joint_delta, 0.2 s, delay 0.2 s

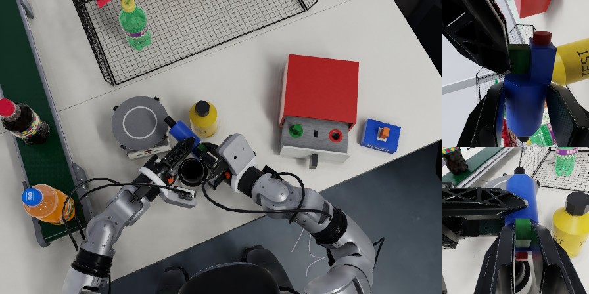R joints -27 -30 15 -37 62 50 -21, 312 -24 143, 76 57 -30, 56 -82 -14, 12. L joints -32 40 -24 -5 58 -25 -11, 334 1 132, 58 -80 -14, 12 25 -96, 32. Camera 78 4 941, 28 -7 -96, -25 -97 0

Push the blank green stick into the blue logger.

R506502515511480487512488 L500501500499500499503468
